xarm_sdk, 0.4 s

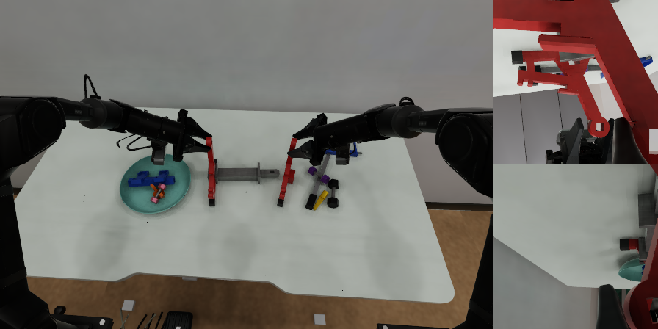R 453 -112 132, 22 73 -65, -97 20 -10, 48. L 447 123 133, 14 -83 -54, 99 8 14, 32. Camera 10 -9 658, 58 3 -82, 6 -100 0
right.set_servo_cartesian([453.3, -111.7, 131.9, -170.9, 48.7, -94.6])
right.set_gripper_position(406)
left.set_servo_cartesian([447.0, 122.6, 133.0, 165.9, 56.0, 82.8])
left.set_gripper_position(270)

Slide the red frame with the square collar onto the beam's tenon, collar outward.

right.set_servo_cartesian([453.9, -110.8, 132.5, -170.6, 48.6, -94.5])
right.set_gripper_position(376)
left.set_servo_cartesian([446.9, 122.8, 133.1, 166.1, 56.0, 83.0])
left.set_gripper_position(0)
